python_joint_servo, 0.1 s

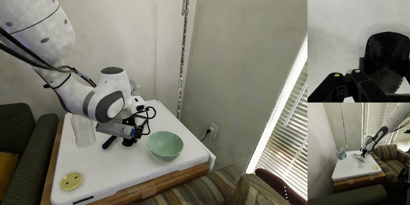R joints -5 57 6 -94 -9 165 -8, 721 22 32, 24 3 -97, -24 97 -3, 52. Camera 319 -346 484, 76 48 -44, 55 -83 4
arm.servo_j([-0.083, 0.987, 0.113, -1.635, -0.159, 2.872, -0.146])
arm.gripper.move(0.052)

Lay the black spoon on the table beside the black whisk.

arm.servo_j([-0.079, 1.013, 0.108, -1.611, -0.168, 2.876, -0.158])
arm.gripper.move(0.012)
